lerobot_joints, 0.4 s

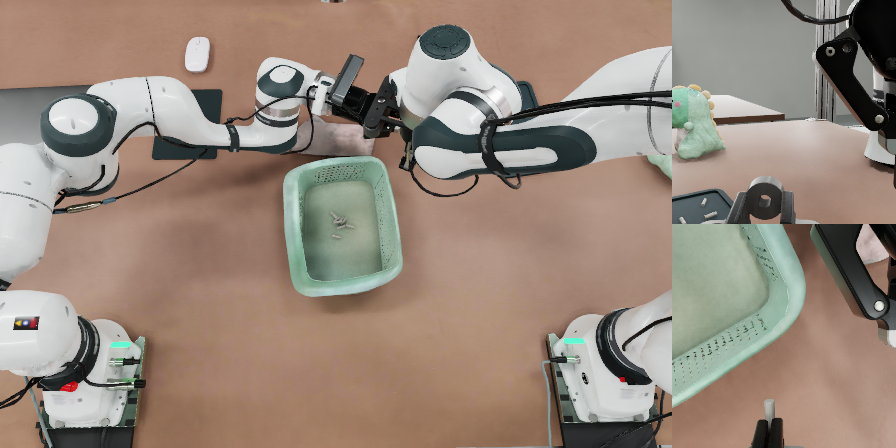R joints 40 7 7 -128 -2 136 -18, 369 -139 162, 0 0 -100, 91 -41 0, 5. L joints 1 93 -71 -74 -22 135 117, 466 -145 149, -41 -91 1, -91 41 0, 21. Camera -94 18 1035, 35 0 -94, -1 -100 -1
{"right_j1.pos": 39.8, "right_j2.pos": 7.2, "right_j3.pos": 6.6, "right_j4.pos": -128.4, "right_j5.pos": -1.8, "right_j6.pos": 135.7, "right_j7.pos": -18.1, "right_grip.pos": 5, "left_j1.pos": 1.3, "left_j2.pos": 92.8, "left_j3.pos": -70.6, "left_j4.pos": -74.1, "left_j5.pos": -22.2, "left_j6.pos": 134.7, "left_j7.pos": 117.0, "left_grip.pos": 24}

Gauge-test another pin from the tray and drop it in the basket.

{"right_j1.pos": 47.6, "right_j2.pos": 16.2, "right_j3.pos": 11.3, "right_j4.pos": -120.8, "right_j5.pos": -4.4, "right_j6.pos": 136.8, "right_j7.pos": -1.0, "right_grip.pos": 0, "left_j1.pos": 1.3, "left_j2.pos": 92.8, "left_j3.pos": -70.5, "left_j4.pos": -74.1, "left_j5.pos": -22.2, "left_j6.pos": 134.6, "left_j7.pos": 117.0, "left_grip.pos": 0}
